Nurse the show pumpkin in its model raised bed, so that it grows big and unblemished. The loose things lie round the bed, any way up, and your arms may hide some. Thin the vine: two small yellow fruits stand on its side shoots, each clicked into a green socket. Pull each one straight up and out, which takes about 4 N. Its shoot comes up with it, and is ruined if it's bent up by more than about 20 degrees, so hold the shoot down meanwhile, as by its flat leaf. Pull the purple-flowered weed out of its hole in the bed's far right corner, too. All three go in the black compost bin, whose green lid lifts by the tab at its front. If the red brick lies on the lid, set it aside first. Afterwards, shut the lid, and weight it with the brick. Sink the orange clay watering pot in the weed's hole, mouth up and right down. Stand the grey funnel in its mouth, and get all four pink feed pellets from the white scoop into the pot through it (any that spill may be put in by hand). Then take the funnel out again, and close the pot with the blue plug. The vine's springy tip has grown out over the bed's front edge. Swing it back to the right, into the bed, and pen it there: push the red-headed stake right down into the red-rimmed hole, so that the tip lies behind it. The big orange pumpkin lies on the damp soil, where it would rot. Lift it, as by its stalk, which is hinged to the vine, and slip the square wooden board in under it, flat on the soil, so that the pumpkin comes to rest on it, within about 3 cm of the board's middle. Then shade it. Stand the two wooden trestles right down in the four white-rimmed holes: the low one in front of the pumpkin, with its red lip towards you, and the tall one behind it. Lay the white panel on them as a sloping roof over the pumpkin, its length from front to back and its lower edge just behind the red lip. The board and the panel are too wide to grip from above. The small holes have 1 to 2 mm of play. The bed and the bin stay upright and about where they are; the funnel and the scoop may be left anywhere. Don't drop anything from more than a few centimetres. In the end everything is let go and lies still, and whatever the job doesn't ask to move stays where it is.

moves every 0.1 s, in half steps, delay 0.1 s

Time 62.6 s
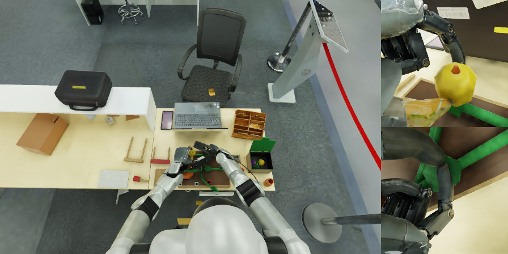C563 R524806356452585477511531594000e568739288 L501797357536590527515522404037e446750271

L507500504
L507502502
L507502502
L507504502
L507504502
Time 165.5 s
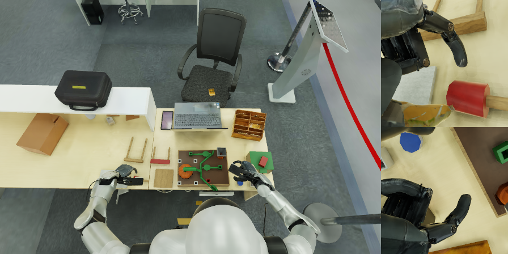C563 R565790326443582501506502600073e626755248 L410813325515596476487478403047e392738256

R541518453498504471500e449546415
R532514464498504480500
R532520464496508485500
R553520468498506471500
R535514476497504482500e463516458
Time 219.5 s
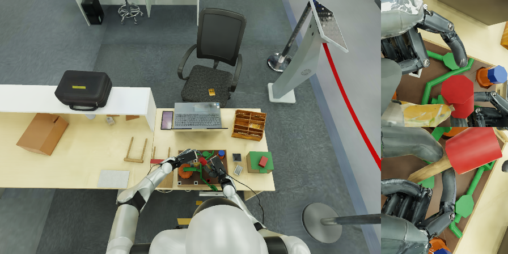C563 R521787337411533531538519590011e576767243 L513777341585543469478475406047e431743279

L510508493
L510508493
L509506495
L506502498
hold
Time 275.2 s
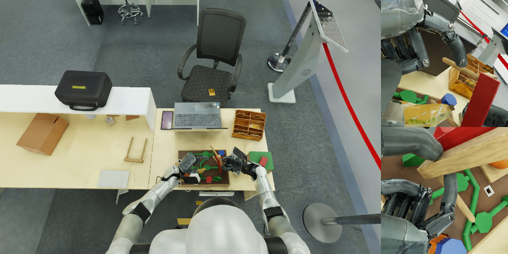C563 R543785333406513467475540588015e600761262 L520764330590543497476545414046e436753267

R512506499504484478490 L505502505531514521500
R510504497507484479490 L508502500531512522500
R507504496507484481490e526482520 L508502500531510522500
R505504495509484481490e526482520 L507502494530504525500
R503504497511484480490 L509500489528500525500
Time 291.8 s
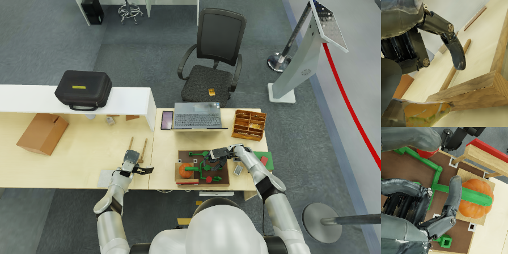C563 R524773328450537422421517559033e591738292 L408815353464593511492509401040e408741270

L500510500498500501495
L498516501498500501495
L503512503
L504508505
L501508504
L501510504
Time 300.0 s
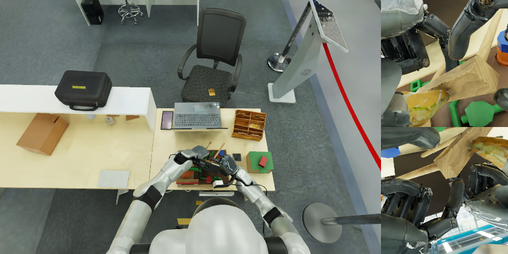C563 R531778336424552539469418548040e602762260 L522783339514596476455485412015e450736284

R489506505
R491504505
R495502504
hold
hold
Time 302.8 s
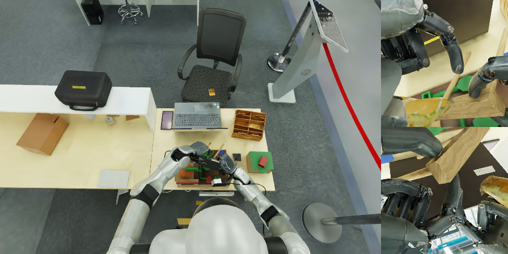C563 R528779338421550535472420552022e599761262 L521769340519596479454489412032e446735285

R478472517477500521490 L463452471505494482500
R483476513483500515490 L470468475503496487500
R481472516483498515490 L467472472501496489500
R476466519479500520490 L463462465503494487500
R480468516484500517490 L469470471503494489500
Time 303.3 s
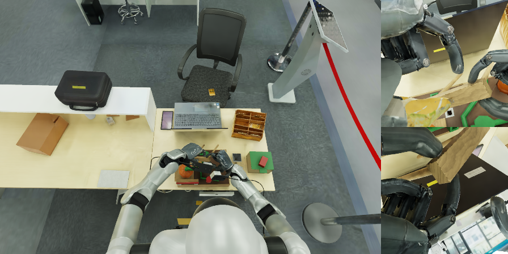C563 R523773341413542525485428568022e594761264 L514756334534593484457500410032e435743279

R477468515483498515490 L464478468501494487500
R475464522478500517490 L456472460500494484500
R478468517483500515490 L460482470501494489500
R477466515482500517490 L457492473501494489500
R470460519472500520490 L447490467500492484500
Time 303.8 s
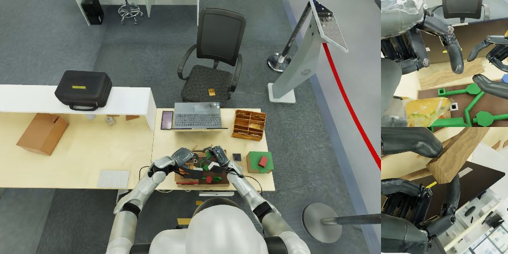C563 R517765345407532518494440580022e589760266 L505749326545588488462507408032e426749270

R468458519471498523490 L442506471497488482500e465532433
R471462516471498523490 L447518475496488485500e470530431
R475472513470500521490 L450534483495488483500
R476476511470500521490 L447546490495488483500
R481488507472500518490 L449562497491486484500
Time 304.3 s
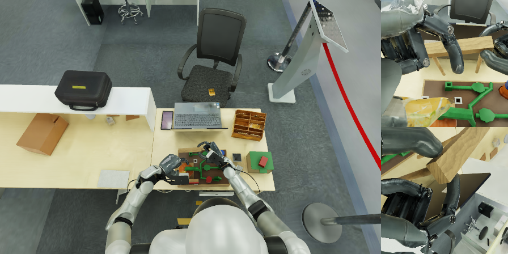C563 R509757349402518510503465594022e582759268 L492751320561579492472512405032e418755255

R487496504474500518490 L455570504489486484500
R492500500481500514490 L468556505493490490500
R495508497480500512490 L477550506493490491500
R496514499480500510490 L480548510493488490500
R496514499482500509490e502500501 L483548507493490490500
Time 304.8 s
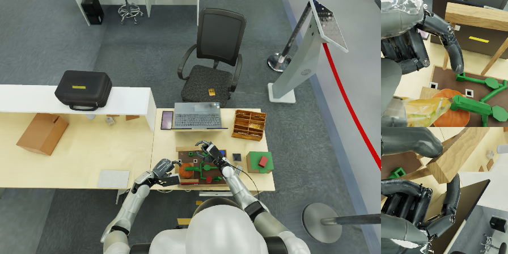C563 R507757350400506508507486599022e577760267 L484764322571570494483509402032e414758244

R498510499486500508490e507500504 L489534505494494493500
R500516500490500503490 L493528504495494495500
R500520500492500502490 L495522505496492493500
R500522500494500502490 L497522503496494493500
R500516500495500504490 L497518503496496495500
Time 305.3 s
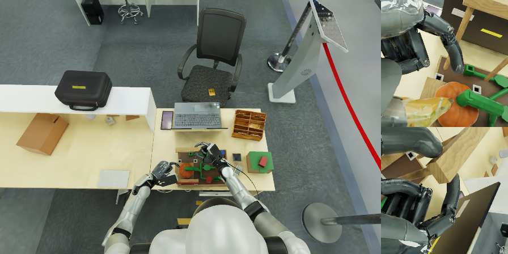C563 R506761349400502507507497600022e577760267 L482772323576565496490505401032e416759241

R500512500 L497514503497496497500
R500512500497500503490 L496512501497496497500
R500512500495500504490 L498512501497496497500
R500512500e508498506 L499512502
R498510499496500501490e510498507 L499510502499496496500
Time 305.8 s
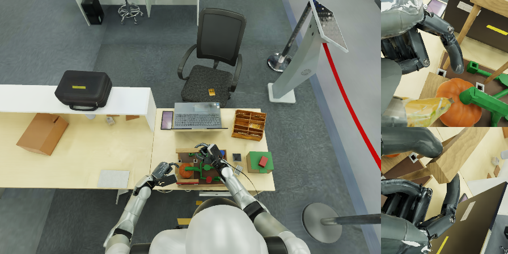C563 R506764349400499507507501600022e577760267 L481776324578563497493503400032e417760240

R500506500 L499506502
hold
hold
hold
R501508502
R499516502499502498490
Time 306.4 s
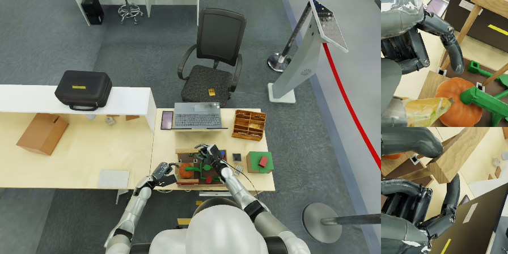C563 R506765349400499507507503600022e578759267 L481777324579561498495503400032e418760239

R498520501
R498520499
R498524501
R498522501
R498520501
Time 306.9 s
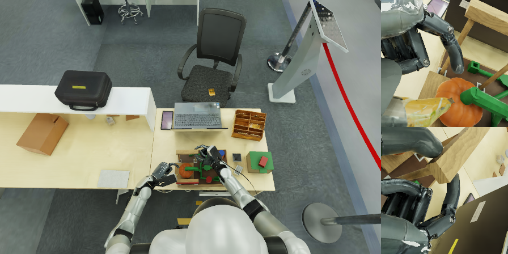C563 R506771349400500508508503600022e577759268 L481777324579561498495503400032e418760239

R498510499
R498508499
R498510499
R498512499e505494511
R498512499e505494511
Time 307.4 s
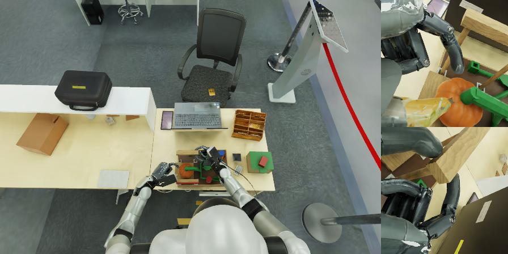C563 R506774349400500509509503600022e576758269 L481777324579561498495503400032e418760239

R500514500
R500508500
R500506500
R499506498
R499506498
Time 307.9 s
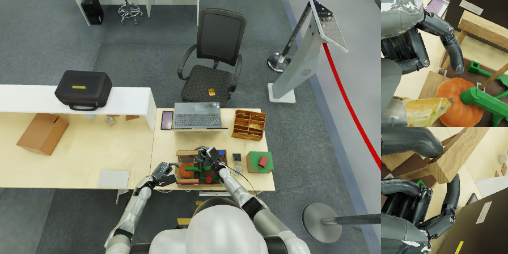C563 R506775350400500508508502600022e576757270 L481777324579561498495503400032e418760239

R499506498
R499506498
R501506498
R501506498
R499504498
R499504498
R499504498
R499504498
R499504498
R499504498
R499504498500500500527 L500500500500500500522
R499504498500500500527 L500500500500500500522
R500504500499500498518 L500500500500500500511
R501494502500500500505
R501492502
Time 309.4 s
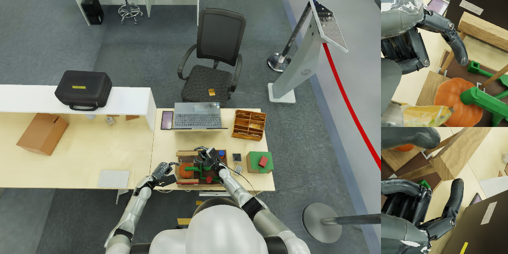C563 R506777349400501508508503600040e576758270 L481777324579561498495503400051e418760239

R501496502
hold
R519480501 L471508502492492508500
R538460502 L441516506484482519500
R535468500 L451512503490486515500
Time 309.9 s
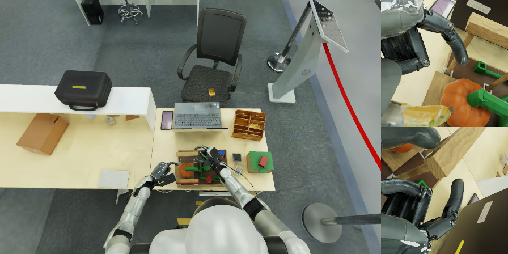C563 R508773349400501508508503600040e578758270 L477778325576565499500498400051e417760238

R522482498502498501500 L453512503491490511500
R517486495500496500500 L441516504489488513500
R519486495500496500500 L429516507490488515500
R513490496 L455512502492494508500
R509494495500496500500 L454512505494492508500
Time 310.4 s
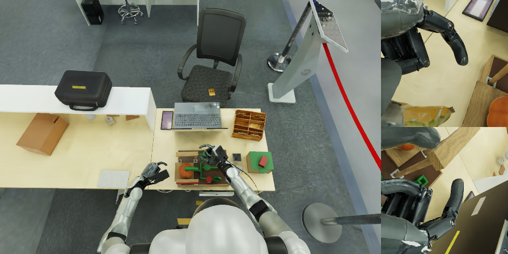C563 R513768349400500506506502600040e585760268 L462782326568573501512490401051e411758236

R510492491 L439516505491490511500
R512494490498496501500 L427518506489488513500
R509496493 L451512503494492508500
R507496490499496498500 L453514503494494508500
R510494483500494500500 L441518506493492510500
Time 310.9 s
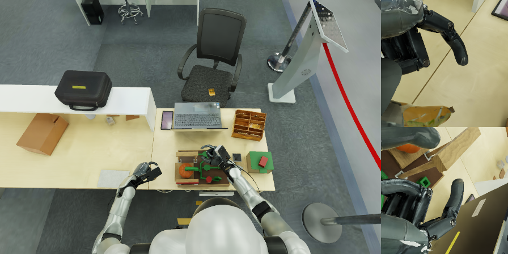C563 R516767347400500502502503600040e588760267 L449785327562579501521485403051e407756236

R511496480500492500500 L428518510491490513500
R508498485 L452508507494492508500
R507498481500496500500 L450508508494492508500
R507498473500494500500 L440514506492492508500
R508500471499492498500 L428516510493490510500
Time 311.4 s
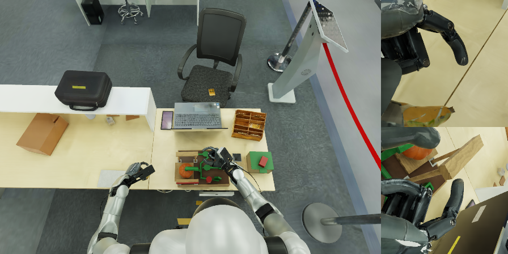C563 R518765342400500497497502600040e592761264 L434790329555583500530480407051e403753236

R507500479 L452508507496494507500
R506502478498494501500 L452508507494494508500
R504502470498494501500 L438514509493492510500
R505502465500494500500 L428516512493488510500
R504502476 L452508507496492507500
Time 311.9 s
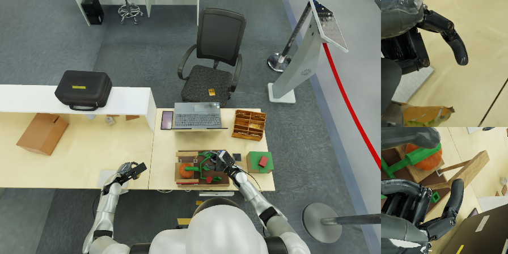C563 R519765336400500492492502600040e597762261 L419794330549587498538477411051e399750238

R504504476499494498500 L452510507494494508500
R504502470500492500500 L438516509491492511500
R505502465498492501500 L430518511491490513500
R504502476 L455510509496494507500
R501502475499496498500 L455512509494492508500
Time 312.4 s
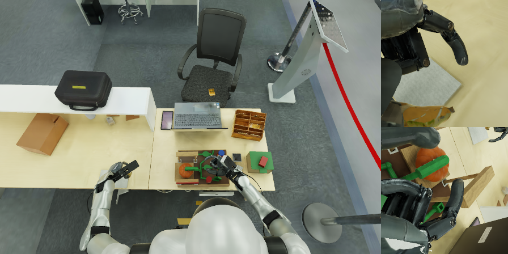C563 R521765329401500487487502599040e600763257 L405798332542591496547474416051e396748242

R502502468500494500500 L443520510491488511500
R503504466500492500500 L434522510489488513500
R504504476 L457512508494492510500
R504502476500494500500 L460512511494492510500
R502500470500494500500 L455522509491488511500
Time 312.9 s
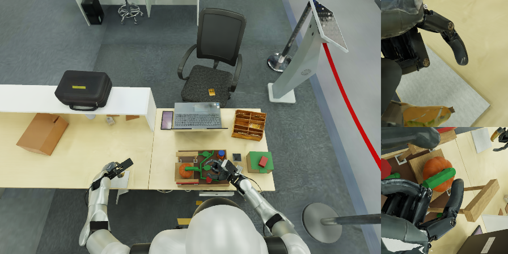C563 R521766322402500482482502598040e603763254 L391804333534594492557473422051e396745247

R503502472500494500500 L457520510491488511500
R502502477 L470516511492492508500
R502502485 L484508509495496505500
R501502483499496498500 L490508509495494505500
R501500483499494498500 L489514505494492508500
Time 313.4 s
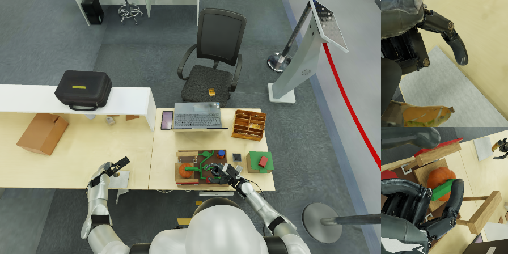C563 R522766317402500478478502598040e606763251 L382809334527595488566472430051e397744253

R501500483 L493514506496494507500
R502500485 L497510505497496505500
R500502485498496501500 L497508505497496503500
R501502487 L497508505497496505500
R501500489 L497508505497496505500
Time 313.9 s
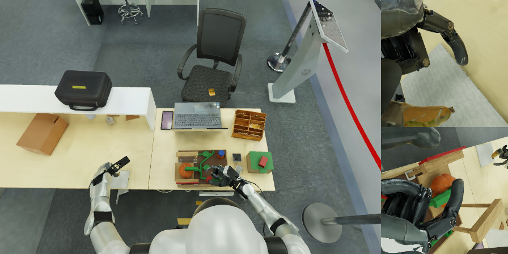C563 R522766313403500475475503597040e608763249 L380812334523596485571473435051e399744256

R501500489500498500500 L497508503497496503500
R500500492 L497506503497498503500
R500500494 L499502504
R499500496 L502498506
L501498504
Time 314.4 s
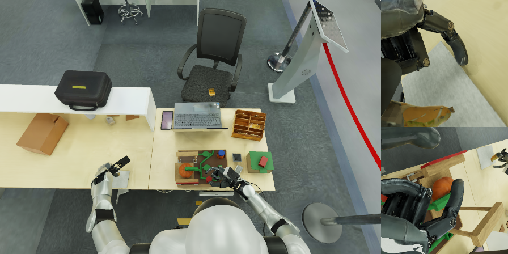C563 R522766312403500474474503597040e608763249 L379814334521596483573473437051e401744259

hold
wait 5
L500508500
L502518499
L504522499
L504520501
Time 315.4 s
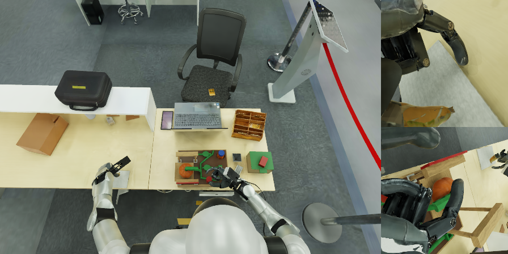C563 R522766311403500474474503597040e608763248 L379816335520596483573474437051e401744260

L502518493
L501514487
L499510473
L499504465
L496506457
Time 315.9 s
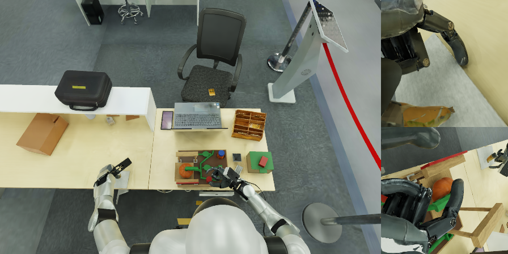C563 R522766311403500474474503597040e608763248 L380819332521597484573474436051e402745258

L494506458
L496506457
L496504457
L495498474
L496492493
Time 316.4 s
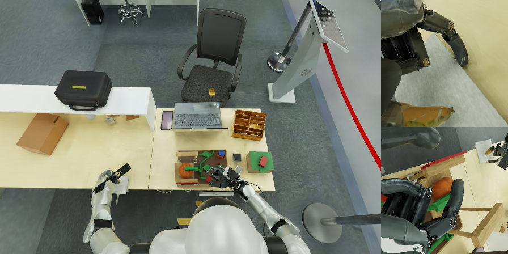C563 R522766311403500474474503597040e608763248 L380819324521597484573474436051e398747248

L498466501
L499444502
L493464498
L495490495e504506493
L499500496e507508496
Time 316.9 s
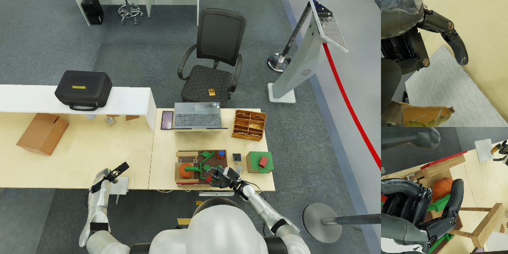C563 R522766311403500474474503597040e608763248 L379811324520597483573474437051e396746245

L506502498
L503502497
hold
hold
hold
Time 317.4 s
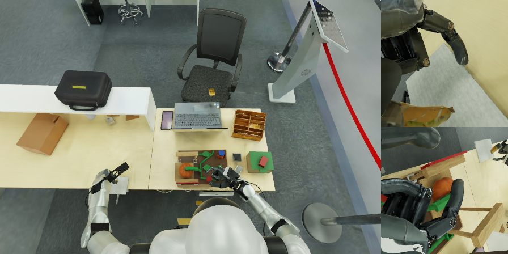C563 R522766311403500474474503597040e608763248 L380812324521596483573473437051e397747244

L499494498506488492470
L499486498513476486470
L500490492514472482489
L503494489513472480500
L502496485513472480500
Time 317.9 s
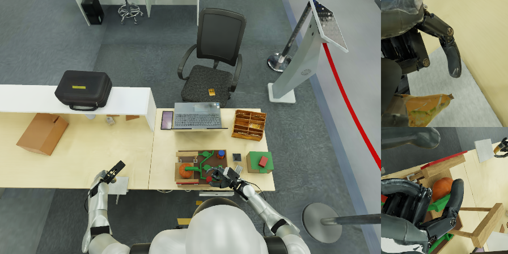C563 R522766311403500474474503597040e608763248 L379809323532595496580471447024e398749240

L503496482513472480500
L500496479511470480500e536528471
L502496477513470478500e540528472
L508500477513472478500
L505500474511472478500
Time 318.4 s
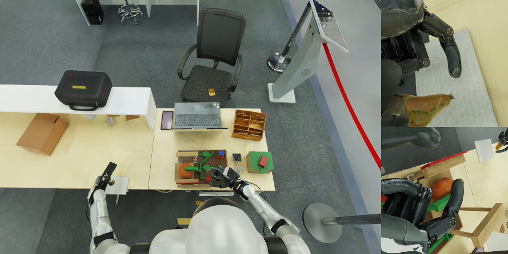C563 R522766311403500474474503597041e608763248 L378806319547586519585461465024e405755233

L501498473511470478500
L500500471511470480500
L502504470513470480500
L506508471512470476500
L506508471510470476500e602528538
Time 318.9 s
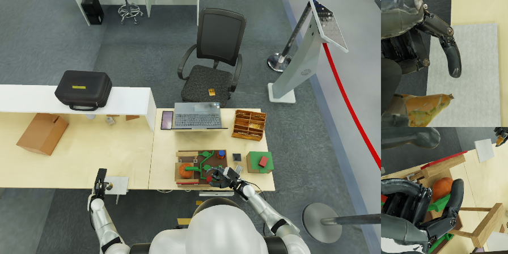C563 R522766311403500474474503597041e608763248 L376805312553574542585449484024e416760229

L511506480514470475500e591518545
L512508482514470475500
L507508479512470476500
L502510479512470476500
L501510483512470476500
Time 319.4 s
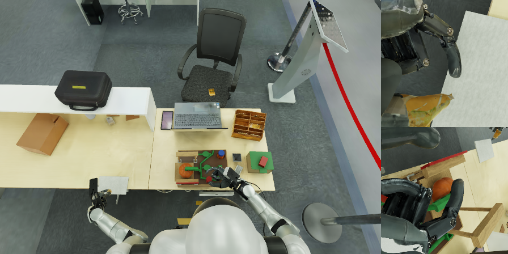C563 R522766311403500474474503597041e608763248 L376807304552560561576435499024e434764236

L502514485513472478500
L503514489513470478500
L500518484510470476500
L502516491512472476500
L498518494512472476500
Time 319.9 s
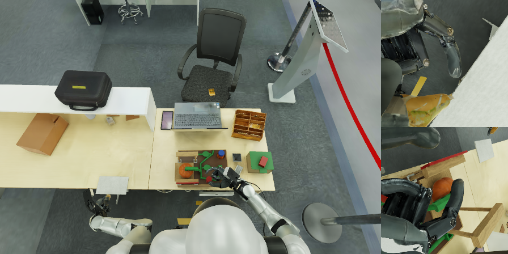C563 R522766311403500474474503597041e608763248 L374812297541543581558420513024e443762248

L497522497514470482500
L499514498507484490500
L506508498
hold
hold
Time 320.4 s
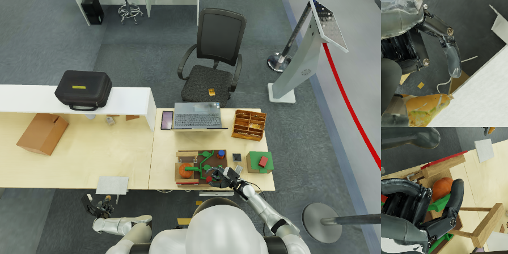C563 R522766311403500474474503597041e608763248 L374815296532533589548414515024e444761251

hold
L501510502502490491500
L499522504507480488500
L501516502504486491500
L502504499
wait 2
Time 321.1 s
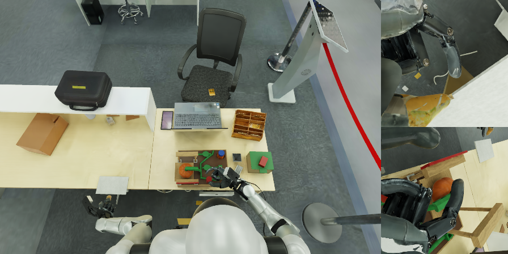C563 R522766311403500474474503597041e608763248 L374818296525529592542411517024e444761251

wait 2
L495512497509488504500
L492524492518476505500
L496542478516474500500
L494542472513476496500
L494530479508484498500
L495516491506484490500
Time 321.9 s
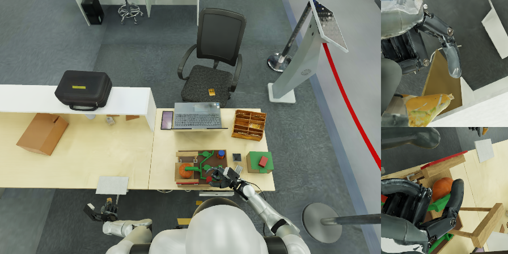C563 R522766311403500474474503597041e608763248 L372824293506517598540409513024e444762248

L496510501507480479500e499502490
L503494518503486472500e506500500
L512482528497496468500
L507474531495498468500
L505478532495500466500
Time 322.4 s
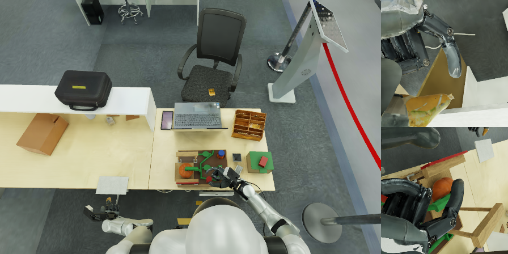C563 R522766311403500474474503597041e608763248 L372825294497516599519403516024e444762248

L507500494489508474500e383510333
L511516472484510481500e408500380
L518528468482510488500e453496434
L498510480492504500500
L496496499
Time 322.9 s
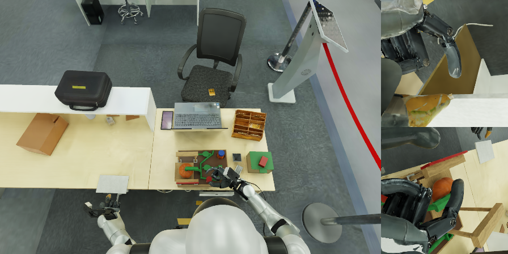C563 R522766311403500474474503597041e608763248 L373822298500517598504402517024e430764225

hold
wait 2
L501498510
L502494520498504501500
L501496527
L498498521
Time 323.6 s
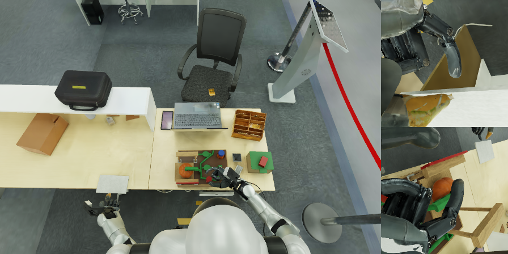C563 R522766311403500474474503597041e608763248 L373821300501518598505402518024e429764226

L499502519e483496505
L500502516e482496501
L496500509
L498502509
L501502512
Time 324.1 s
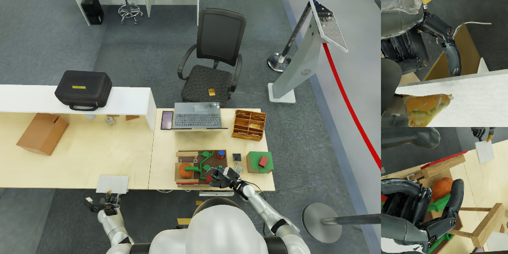C563 R522766311403500474474503597041e608763248 L373822304502518598505402518024e426763228

L499502513
L498500509
L499500504e489498497
Le490498494
L497500497
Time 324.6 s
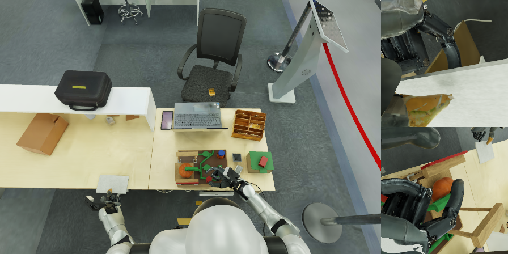C563 R522766311403500474474503597041e608763248 L374822307502517598505402517024e425763229

hold
hold
hold
hold
L498500501500498500477
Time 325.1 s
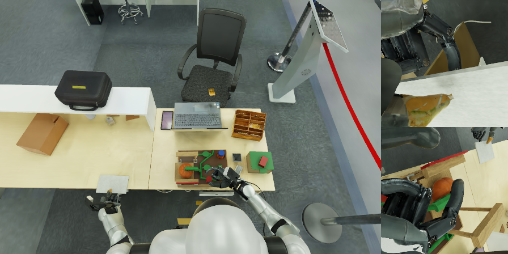C563 R522766311403500474474503597041e608763248 L374822306502518598505402518024e424763229

L498500501500500500477
hold
hold
hold
L502476499
L502450499
